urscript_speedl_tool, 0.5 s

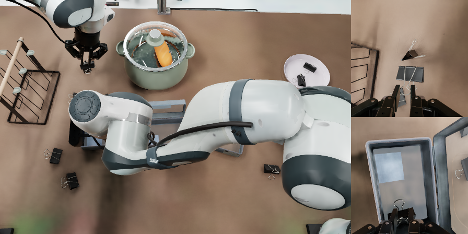R -170 820 345, -1 97 24, -1 -24 97, 20. L -288 745 591, -29 96 -6, 94 29 18, 20. Camera 863, 4 89 45, 100 -4 0

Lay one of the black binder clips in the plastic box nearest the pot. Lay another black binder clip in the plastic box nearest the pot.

speedl(in_tool([-0.002, 0.000, 0.000, 0.01, 0.00, 0.00]), a=5) # right
rq_move(158) # right
speedl(in_tool([0.000, 0.000, 0.000, 0.00, 0.00, 0.00]), a=5) # left
rq_move(254) # left
